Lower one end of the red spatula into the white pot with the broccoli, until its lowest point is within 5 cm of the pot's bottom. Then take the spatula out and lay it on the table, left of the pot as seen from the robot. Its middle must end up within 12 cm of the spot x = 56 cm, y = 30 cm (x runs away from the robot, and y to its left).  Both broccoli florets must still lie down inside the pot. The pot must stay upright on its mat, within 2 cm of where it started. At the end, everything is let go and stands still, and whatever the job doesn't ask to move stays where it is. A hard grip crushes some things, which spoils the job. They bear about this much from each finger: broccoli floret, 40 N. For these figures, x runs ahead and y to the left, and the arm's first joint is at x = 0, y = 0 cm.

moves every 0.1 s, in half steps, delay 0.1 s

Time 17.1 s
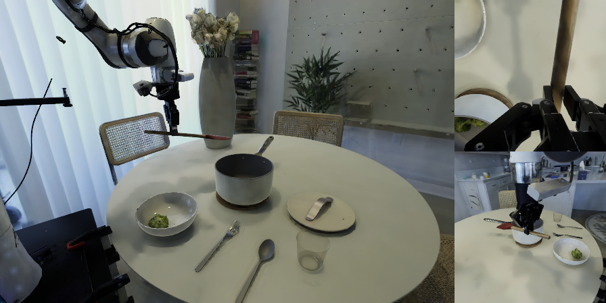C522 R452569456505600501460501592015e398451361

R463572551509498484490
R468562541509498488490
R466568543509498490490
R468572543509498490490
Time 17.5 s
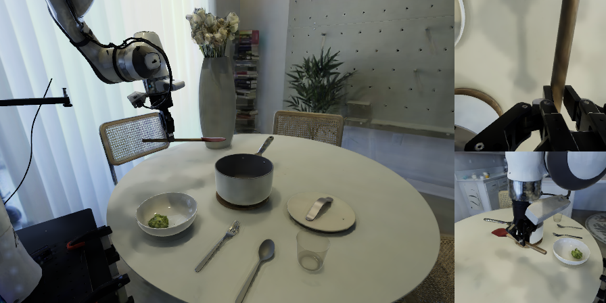C522 R448577461512599504458502591015e401453365

R468580547509498488490
R471566538508500493490
R472572535509500495490
R476576536509500495490
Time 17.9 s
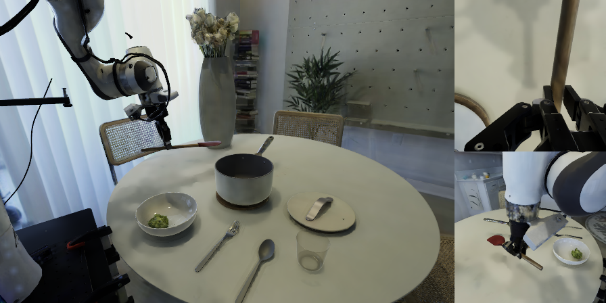C522 R444587467517598506456502590015e404456371

R475586538510500492490
R478572533509500495490
R480578533508500497490
R484578533508500497490
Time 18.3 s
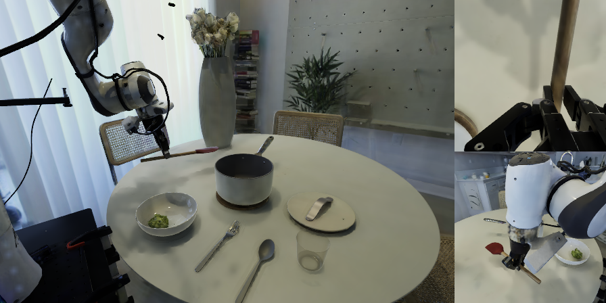C522 R441599470521597508455502589015e408461378

R487578534508500497490
R487564530506502498490
R488558525506502500490
R491550522506502500490
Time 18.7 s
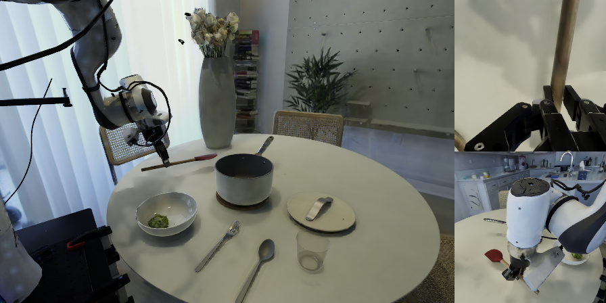C522 R439607472523597509454503589015e409465384

R494546519506502500490
R493542517
R491536516
R491530516505502502490
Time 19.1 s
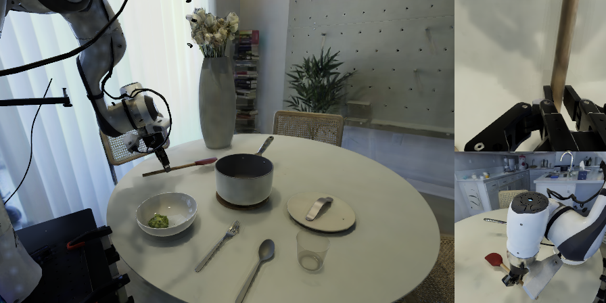C522 R439613472524597509455503589015e410468387

R492528513505500502490
R492526513505500502490
R493526511505502502490
R491526512505502502490
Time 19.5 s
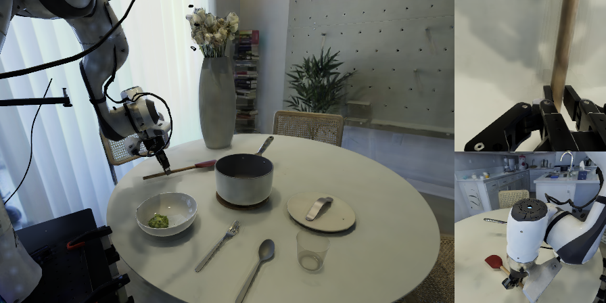C522 R439616473524597509454503589015e411470389

R491520512505502502490
R491514512505502502490
R491510512505502502490
R491508510505502502490
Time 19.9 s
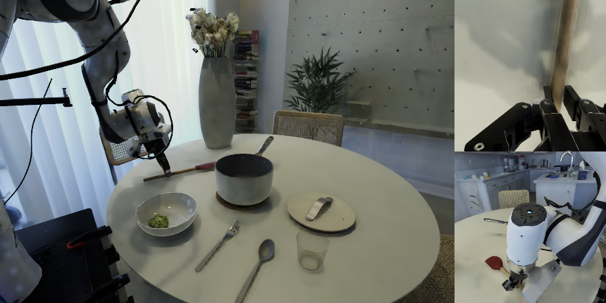C522 R439617473524597510455502589015e411471391

R492506507
R495504504
R497502503
hold
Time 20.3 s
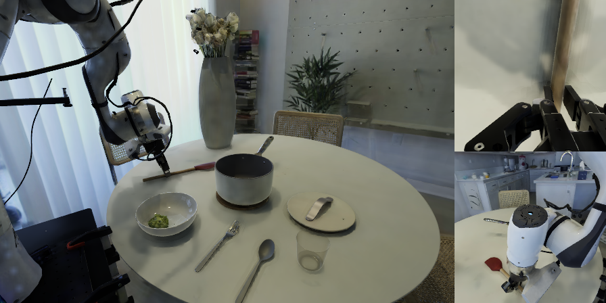C522 R438618474523597511455500589015e411472391

hold
hold
hold
R501500497500498500529
R501500497500498500529
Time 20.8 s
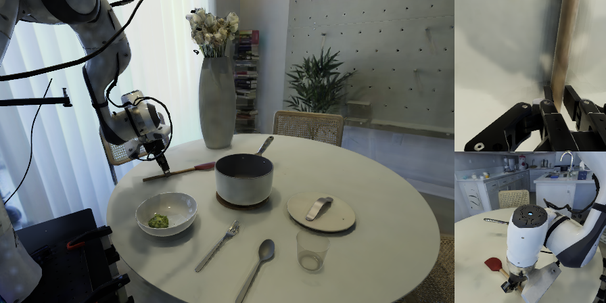C522 R438618474523597511455500589015e411472391

R499500498500500500529
R499500498500500500522
R499500498500500500514
R499500498500500500505
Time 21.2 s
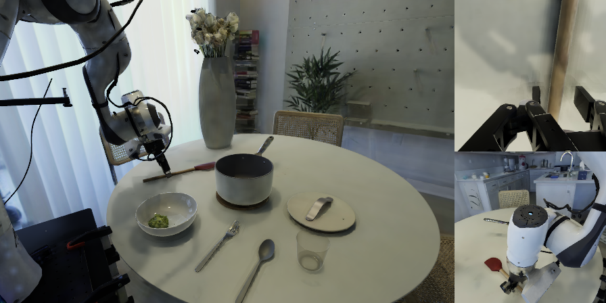C522 R438618475523597512455500589045e411472391

hold
hold
hold
hold
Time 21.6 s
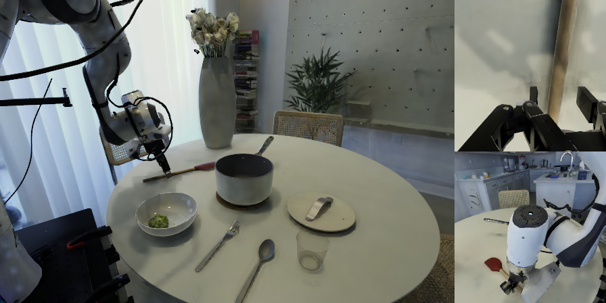C522 R438618475523597512455500589043e411472391

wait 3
R499470496497500510540
R497440497491500518540
R498398494486500528538
R501364491480498534530
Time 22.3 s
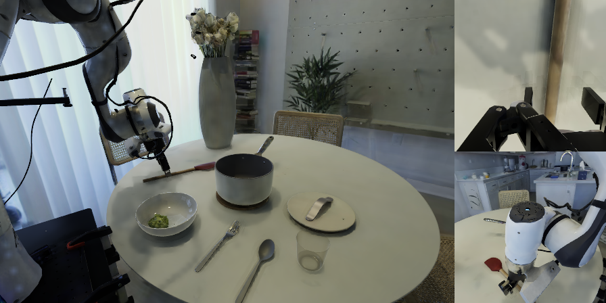C522 R438614475517598509456499590062e413470388

R503362490481496532522
R496374489483494531513
R490418489489494523505
R486456490491496518500
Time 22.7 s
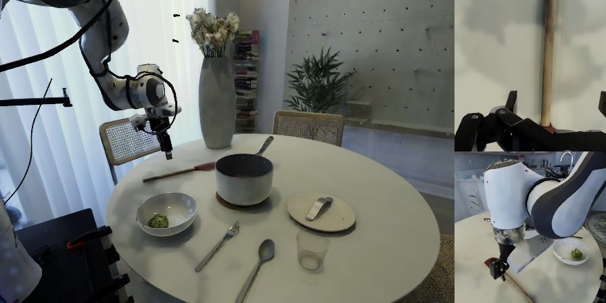C522 R440596475505600502457500590083e414464380

R485482493496496512500
R485494495495496510500
R488494496497496510500
R488494496497496510500
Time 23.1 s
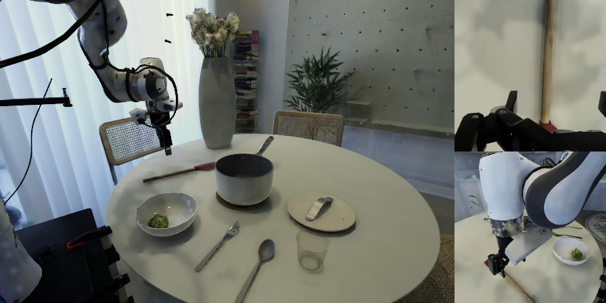C522 R439595474503600501456501590083e414463378

R493494498498498507500
R498494501
hold
hold
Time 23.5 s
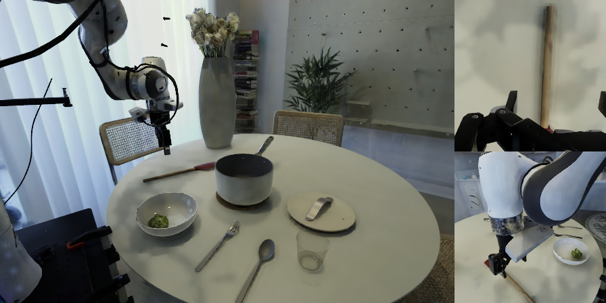C522 R438594474500600500455500589083e414463378

hold
hold
hold
hold
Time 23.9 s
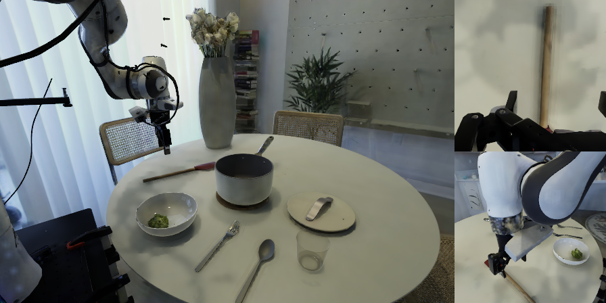C522 R438594474500600500455500589083e414463378

hold
hold
hold
hold
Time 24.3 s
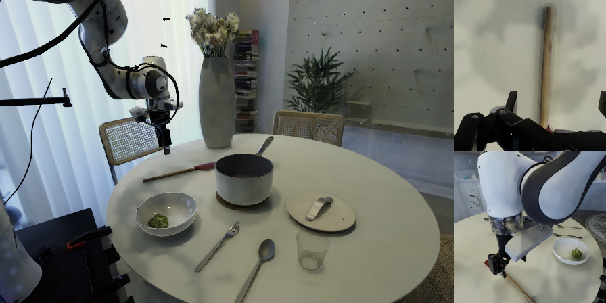C522 R438594474499600500455500589083e414463378

hold
hold
hold
hold
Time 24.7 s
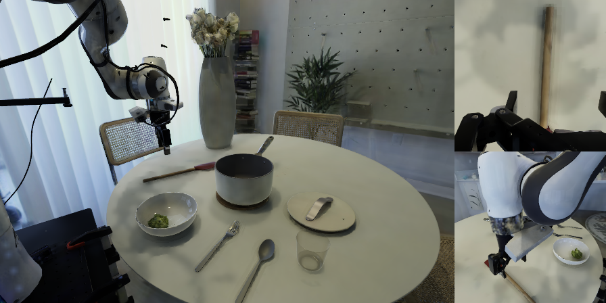C522 R438594474499600500455500589083e414463378

done
